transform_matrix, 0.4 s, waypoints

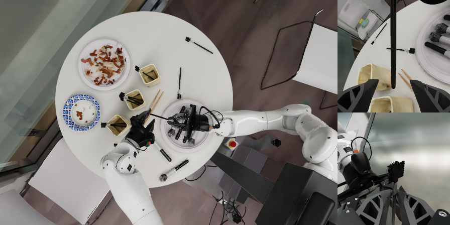R 463 -49 248, 80 37 48, 31 -93 19, 4. L 540 -28 189, -1 -80 -60, -61 48 -63, 41. Camera 457 -30 1112, 3 -5 -100, -87 -49 0
right matrix: -0.518 0.315 0.795 0.463 0.002 -0.929 0.369 -0.049 0.855 0.193 0.481 0.248; gripper: 0.004
left matrix: -0.793 -0.609 -0.009 0.540 -0.361 0.482 -0.798 -0.028 0.491 -0.629 -0.602 0.189; gripper: 0.041

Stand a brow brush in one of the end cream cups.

right matrix: -0.519 0.314 0.795 0.463 0.001 -0.930 0.368 -0.049 0.855 0.192 0.482 0.249; gripper: 0.000
left matrix: -0.792 -0.611 -0.010 0.545 -0.361 0.481 -0.799 0.005 0.492 -0.629 -0.602 0.208; gripper: 0.042
